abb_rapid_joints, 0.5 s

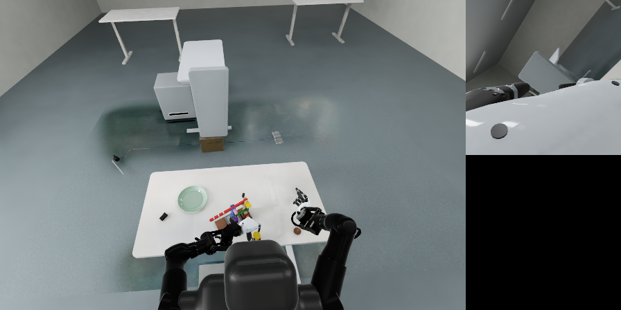R joints 103 -32 -61 89 106 -9 35, 539 -353 211, 99 5 14, 14 -58 -80, 30, tips -27 116 186, -32 170 207, -38 125 157, -59 130 148, -79 136 140. L joints -50 2 -16 -80 102 -16 22, 336 -93 81, -31 -39 -87, 79 -62 0, 43, tips 9 109 197, 11 185 203, 23 127 151, 45 133 146, 66 138 140. Camera -45 34 1238, 65 -2 -76, -5 -100 -2
T_ROB_R: MoveAbsJ [102.9,-32.1,-61.2,89.3,105.9,-8.8,35.4], vmax, fine, tool0;
T_ROB_R: g_MoveTo 30.5;
T_ROB_R: Set_thumb [-26.6,115.8,186.0];
T_ROB_R: Set_index [-32.0,170.1,206.6];
T_ROB_R: Set_middle [-38.2,124.8,157.0];
T_ROB_R: Set_ring [-58.6,130.3,148.2];
T_ROB_R: Set_little [-78.9,136.4,140.3];
T_ROB_L: MoveAbsJ [-50.4,2.3,-16.1,-79.8,101.7,-16.4,22.5], vmax, fine, tool0;
T_ROB_L: g_MoveTo 43.0;
T_ROB_L: Set_thumb [9.3,108.8,196.8];
T_ROB_L: Set_index [10.8,185.3,202.9];
T_ROB_L: Set_middle [22.9,127.2,150.8];
T_ROB_L: Set_ring [44.6,132.9,145.6];
T_ROB_L: Set_little [65.9,137.6,140.2];

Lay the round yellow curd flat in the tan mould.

T_ROB_R: g_MoveTo 34.1;
T_ROB_R: Set_thumb [-26.5,115.9,185.9];
T_ROB_R: Set_index [-32.1,169.6,206.5];
T_ROB_L: MoveAbsJ [-49.0,0.7,-15.0,-77.7,103.3,-15.0,22.2], vmax, fine, tool0;
T_ROB_L: g_MoveTo 0.4;
T_ROB_L: Set_thumb [9.3,108.6,196.8];
T_ROB_L: Set_index [10.8,185.4,202.9];
